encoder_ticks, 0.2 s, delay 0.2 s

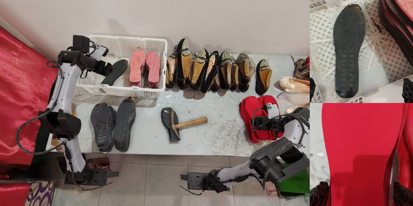R joints -50 110 83 -50 -20 -54, 307 -587 75, 40 5 -92, 11 -99 -1, 71. L joints -2 127 133 -67 13 17, 531 253 196, 46 -24 -86, -41 -91 4, 93. Camera 39 -24 916, 38 0 -92, 4 -100 1
1479,3298,2994,1483,1823,1428,71,2023,3496,3557,1290,2197,2247,93

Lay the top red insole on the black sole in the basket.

1519,3196,3039,1344,1812,1429,66,2023,3496,3557,1290,2197,2247,94
